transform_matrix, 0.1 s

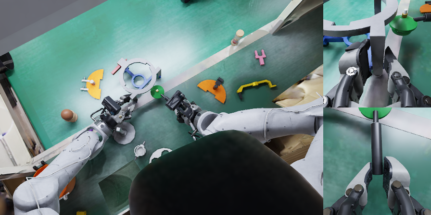R 347 -112 70, 61 31 -73, 45 -89 0, 15. L 446 40 61, 44 -89 -12, -90 -44 0, 17. Camera 192 19 1037, 18 -7 -98, -37 -93 0
right matrix: 0.648 0.453 0.613 0.347 0.331 -0.892 0.309 -0.112 0.686 0.003 -0.728 0.070; gripper: 0.015
left matrix: 0.054 -0.897 0.438 0.446 -0.111 -0.441 -0.891 0.040 0.992 -0.001 -0.123 0.061; gripper: 0.017

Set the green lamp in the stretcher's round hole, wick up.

right matrix: 0.646 0.450 0.616 0.349 0.327 -0.893 0.309 -0.104 0.689 0.002 -0.724 0.071; gripper: 0.000
left matrix: 0.055 -0.897 0.438 0.446 -0.111 -0.441 -0.890 0.040 0.992 0.000 -0.124 0.061; gripper: 0.003
